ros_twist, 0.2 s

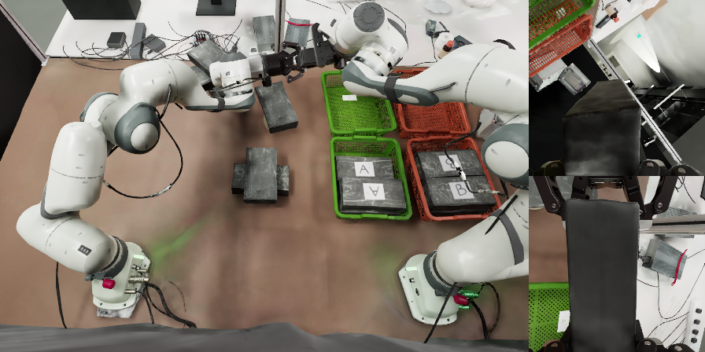R 671 -179 358, 58 5 -81, 78 22 58, 49. L 678 -104 324, 27 -96 -1, 78 21 59, 50. Camera -171 12 1095, 44 3 -90, 4 -100 -1

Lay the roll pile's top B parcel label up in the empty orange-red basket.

right_twist: {linear: {x: -0.007, y: 0.002, z: 0.001}, angular: {x: 0.00, y: 0.00, z: 0.00}}
right_gripper: {position: 0.009}
left_twist: {linear: {x: 0.002, y: 0.008, z: 0.002}, angular: {x: -0.04, y: -0.02, z: 0.00}}
left_gripper: {position: 0.080}
